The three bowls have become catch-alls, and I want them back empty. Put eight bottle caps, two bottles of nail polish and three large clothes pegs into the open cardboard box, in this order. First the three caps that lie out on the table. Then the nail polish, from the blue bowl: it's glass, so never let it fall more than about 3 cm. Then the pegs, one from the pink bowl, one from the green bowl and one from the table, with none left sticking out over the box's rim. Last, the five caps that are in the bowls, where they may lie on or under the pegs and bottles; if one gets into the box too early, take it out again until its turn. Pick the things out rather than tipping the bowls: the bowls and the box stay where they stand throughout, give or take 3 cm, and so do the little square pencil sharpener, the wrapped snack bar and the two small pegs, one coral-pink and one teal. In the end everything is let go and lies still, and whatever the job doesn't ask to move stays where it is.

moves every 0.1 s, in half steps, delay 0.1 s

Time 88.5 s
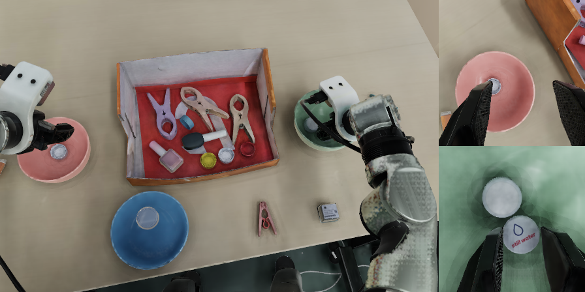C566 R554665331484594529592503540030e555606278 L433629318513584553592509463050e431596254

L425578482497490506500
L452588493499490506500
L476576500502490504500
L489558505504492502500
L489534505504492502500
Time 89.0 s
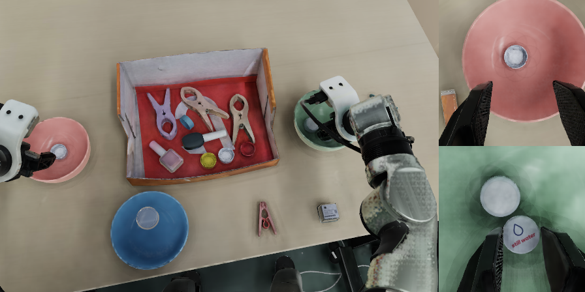C566 R555665331485594529592502540030e555606278 L422647314506587550594512467050e428602250

L490520503502494500500
L488506501
L488502499
L488502497
L488502497
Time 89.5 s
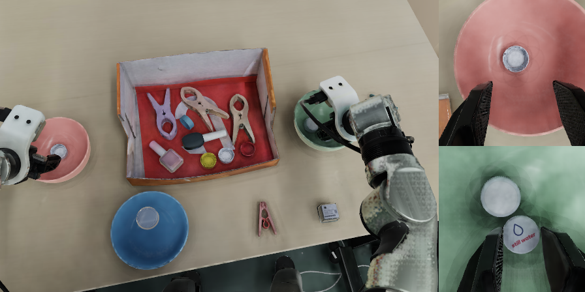C566 R555665331485594529591502540030e555606278 L422651315505586551594513469050e429605250

L490500497
L488500497
L490500497
L492500497
L496500498
hold
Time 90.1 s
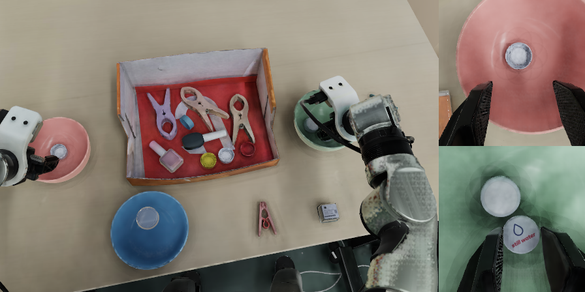C566 R555665331485594529592502540030e555606278 L421651314505586551595512470050e429605250

hold
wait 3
R500496498502498500490
R500490498504496502490
R500482496508492505490
R495478493511488509490
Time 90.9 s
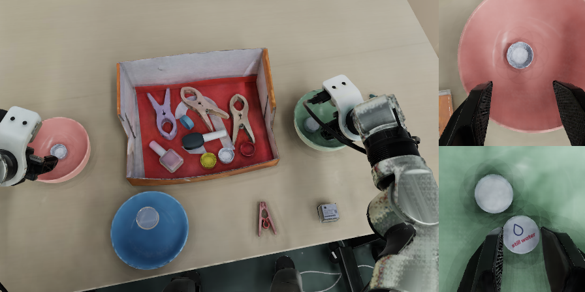C566 R556663331486594531591500541030e559605276 L420651314504586551595513470050e428605250

R495444485523480514490
R490412481534472522490
R465392470536474524490
R433392465532478525490
R392420455524488521490
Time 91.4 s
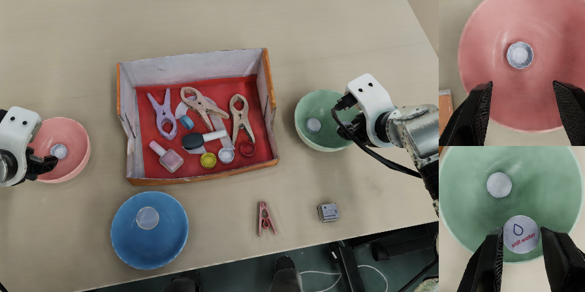C566 R558649326474586544585499552030e573601265 L420651314504586551595513470050e428605250

R371446447520498516490
R342470450516502516490
R339476459518506516490
R335486477514510516490e442580554
R346492492511516511490e415578566
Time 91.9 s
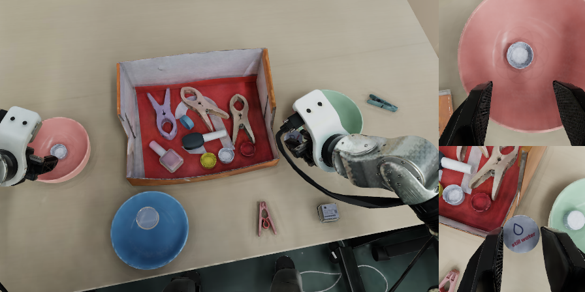C566 R529642317466576556585499553030e574605262 L420651314504586551595513470050e428605250

R373514505498524504490
R408538511488532495490
R451566507477538490490
R478572502475536489490e431544509
R500566502481528494490e456542494
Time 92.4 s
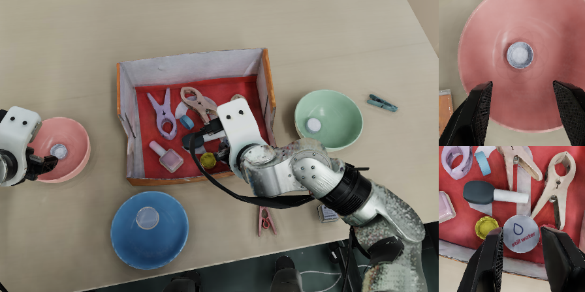C566 R505648317478578558593499537030e555618274 L420651314504586551595513470050e428605250

R502556502486518499490
R511536509496510498490
R500526504
R496514500e489522489
R494508499e489520491
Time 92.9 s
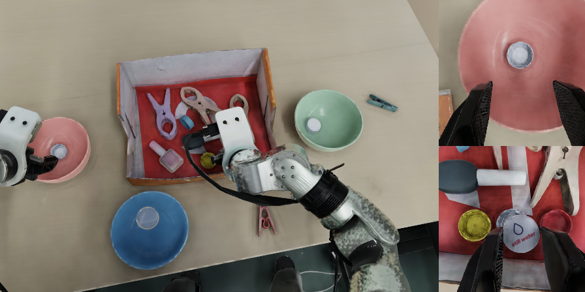C566 R506658317486583553596499528030e550623273 L420651314504586551595513470050e428605250

R496500502502502504514
R502496504502502502512
R498498500500502502510
R496498498
R496498498
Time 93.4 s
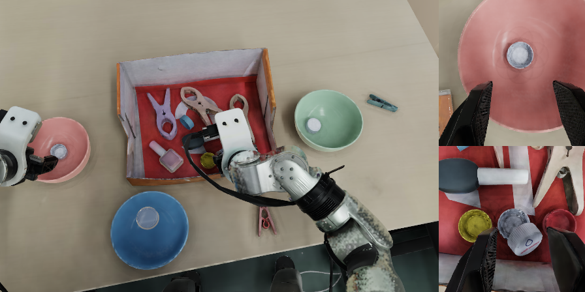C566 R505659317485583554596499528040e549625272 L420651314504586551595513470050e428605250

R496500498
hold
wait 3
R498492500510494503500 L501516512500498500500
R498484500519490506500 L502532522500496498500
R502460504539482514500 L501546530
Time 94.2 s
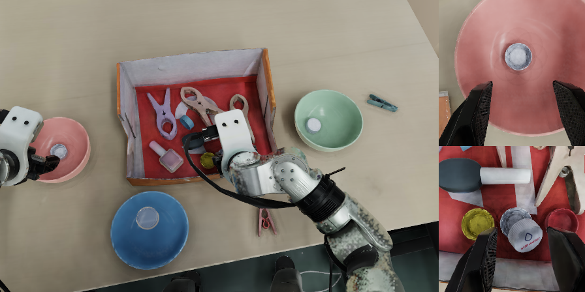C566 R505659317483582555596500529040e551625270 L422653315506586551595511470050e429606251

R503442508552476519500 L495548530500494500500
R525430509560466526500 L493542527
R544426504561458530500 L494536523
R586440505547454529500 L492528515
R604450505535450530500 L495522512
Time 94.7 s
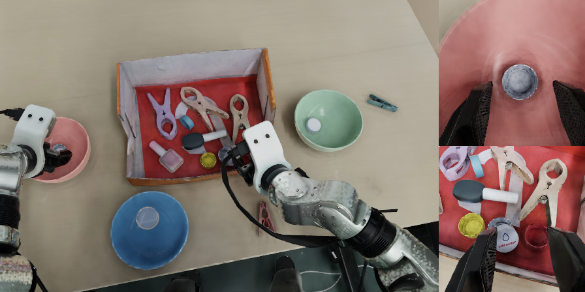C566 R512651316458556571587503549040e567625260 L422662321505586551596510474050e435610257

R627462521518454522500e563450438 L495512506
R639470536507456515500e528462481 L498504504
R639482552488472495500 L498500500500502504460
R641498557474486477500 L498500500500502504460
R618512546462502462500 L500500500500502504463
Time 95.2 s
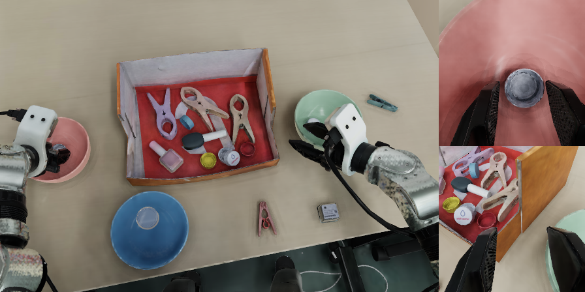C566 R537644322431545556566510574040e578615252 L421664322505585552596510474034e437611259

R607532533452516455500 L502502500498502502472
R585542517452522455500 L502502500498502502471
R569544509458522460500 L500502500500502502472
R547544497467518468500
R535536494474516475500
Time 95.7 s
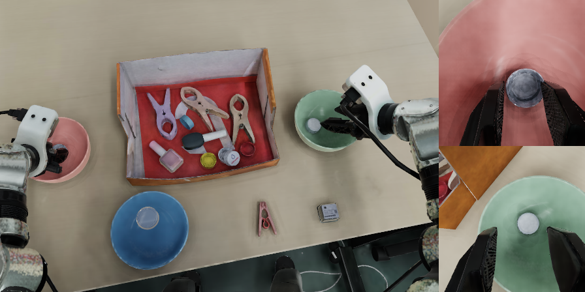C566 R551647330449575543573510568040e572607266 L421664322504586551596511474030e437611260

R523522494484512484500
R518512498491508489500
R516504500497506494500
R514502501498504496500
R512498503
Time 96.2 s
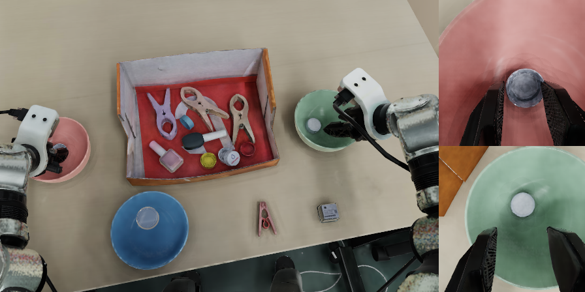C566 R554651329458583537576510564040e570606268 L421664322504586552596512473030e437611259

R512498503
R508498501
R506498501
R504498500
R504498500
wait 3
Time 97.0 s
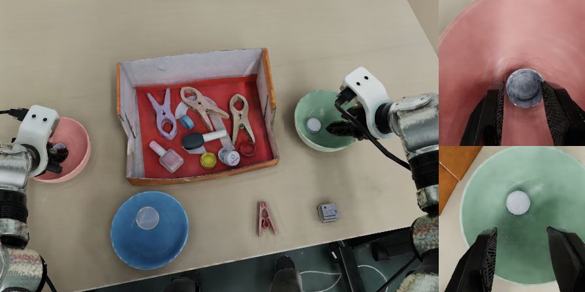C566 R555651329459583538577509563040e569606269 L421664322504586552596512473030e436611259

hold
L499478488
L498458478
L508424463500504496490
L526400458503510494490
L557406456503516492490
L591424459505520492490
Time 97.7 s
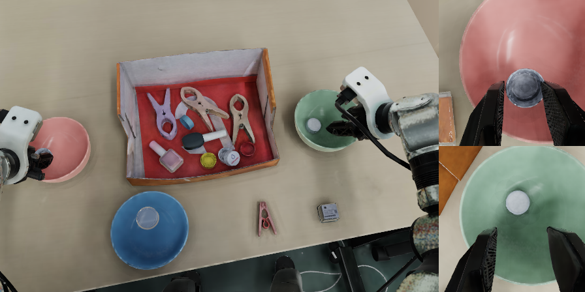C566 R555651329459583538577509563040e569605269 L420652315503586551595513471030e430606251

L632454471505524490490
L651468479507526491490
L663480497505528490490
L658482506507528491490
L650484523505526492490
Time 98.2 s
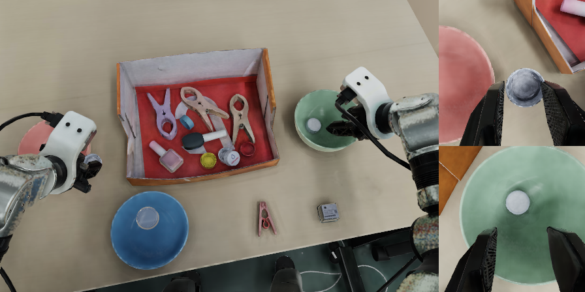C566 R555651329459583538577509563040e569605269 L449646310518585550588509454030e430607250

L643486535505524494490
L628500547504520496490
L610522549502516498490e563494555
L577540552502512498490e548492537
L557550552502510498490
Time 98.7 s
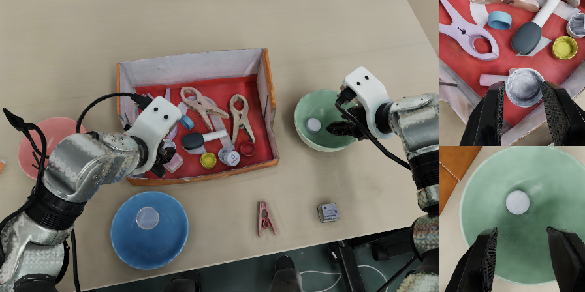C566 R555651329459583538577509563040e569605269 L480647318530583547579507439030e443612264

L538552542502506498490
L522542540
L513524531
L510514523
L507500515
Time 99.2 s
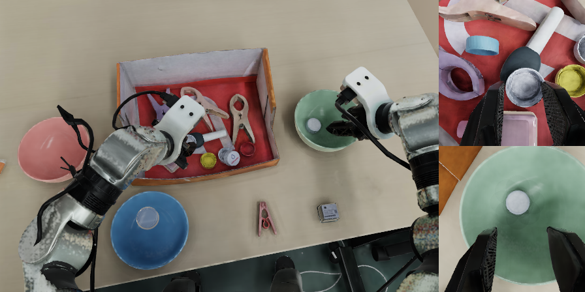C566 R555651329459583538577509563040e569605269 L486658324531583546577506436030e450613268

L505492511
L503490508504502498514
L503490506504502498512
L503490506502500498510
L503488506
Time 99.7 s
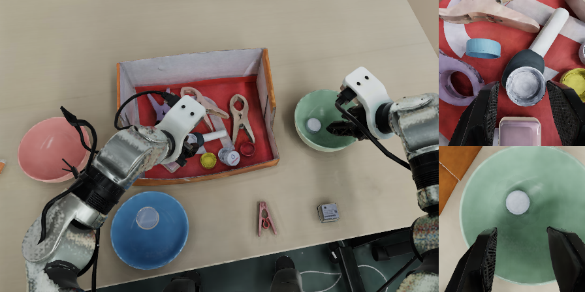C566 R555651329459583538577509563040e569605269 L487659325532583546576507436040e451614268

L505490507
L504492504
L504496502
L502496502
hold
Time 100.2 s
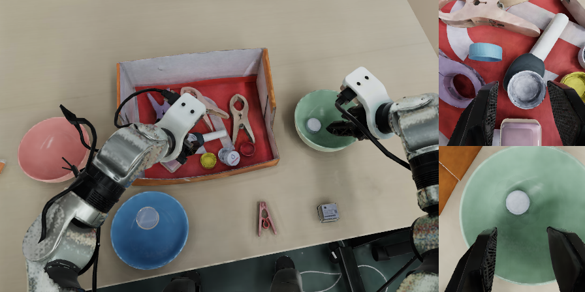C566 R555651329459583538577509563040e569606269 L487658326532582547577506436040e451613269

hold
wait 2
R491518509 L493482489
R482534518 L486462478
R475548526 L476444455505518509500
R477552526 L474438439508538517500
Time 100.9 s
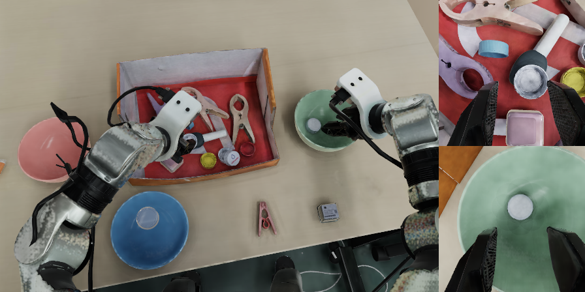C566 R553654331459583537577511563040e567607270 L484653324531582548577508436040e448611267

R484548522 L471450427511554525508
R488540519 L477472415509562529508
R493530513 L474490417511564529505
R493524509 L476496419513564529500
R498516504 L478504421515566530500
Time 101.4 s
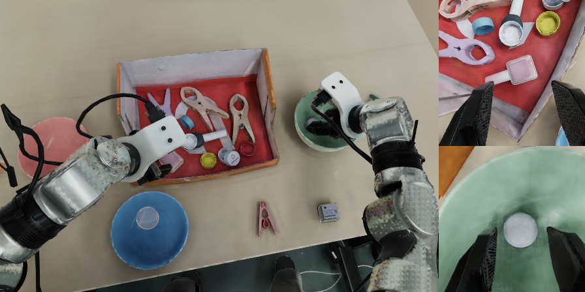C566 R549662335459583538578510562040e558610275 L477643310534584543545526414048e434601258

R498510500 L478508421515566532500
R500504498500498496460 L476508421515566532500
R496502500500498498460 L476510419513564531500
R496502498500498498471 L476514423511558527500
R496504498498498500471 L477516425510552523500
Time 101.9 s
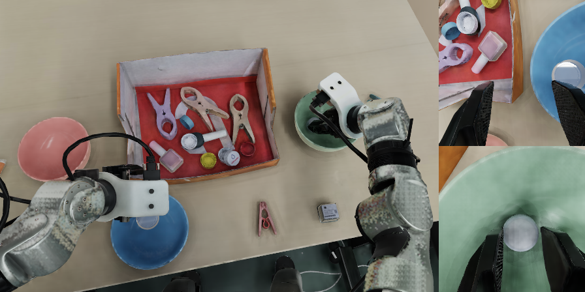C566 R549664336460583538578509562030e556610276 L470642294533586538495542409048e426594244

R494502499500498500471 L482524438506542519500
R498504498 L487530450503534514500
L495532469501524510500
L496528483499514506500
L497520492498506504500
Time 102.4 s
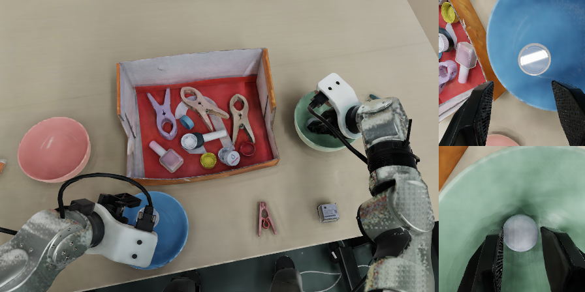C566 R549664336461584538577507563030e556610276 L467646284533588535466545417048e424591234

L497516494
L495512493
L495512493
L495510493
L493510493
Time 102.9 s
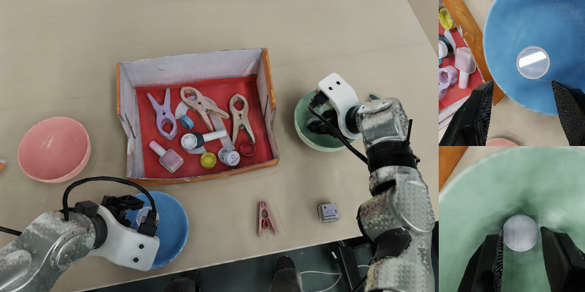C566 R549664336461583539578508562030e556610276 L468647284533588534463545419048e424592234

L495508493
L496506496
hold
hold
hold
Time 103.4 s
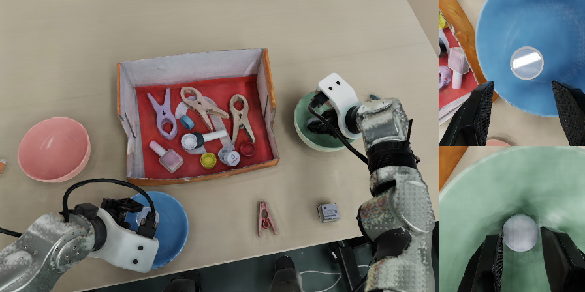C566 R549664336461583539578508562030e557610275 L467648283533589533464543417048e424592234

R500480500504500504490
R500460500509500511490
R496412504520504518490
R486368515534508524490
R477342512536512520490
R465336508534516518490
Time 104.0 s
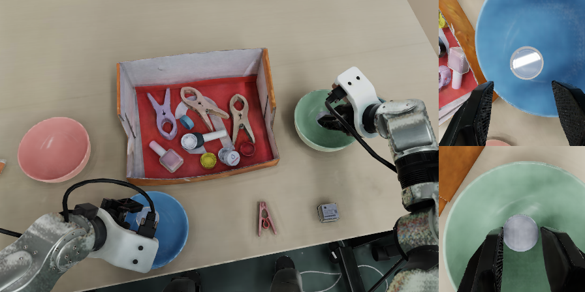C566 R551652335458577548581508559030e567609270 L467648283532589533464544417048e424592234

R446358495529518511490
R430384481525520509490
R397424463525522507490
R378446457529524507490
R363462468531526509490
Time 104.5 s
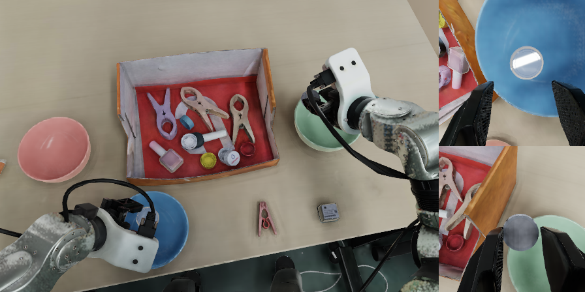C566 R536633331463565566588504547030e569611266 L467648283532589533464544417048e424592234

R373458487534532505490e372582531
R386480516530534505490
R394496535528532503490
R429536565526534501490
R450564579524532500490
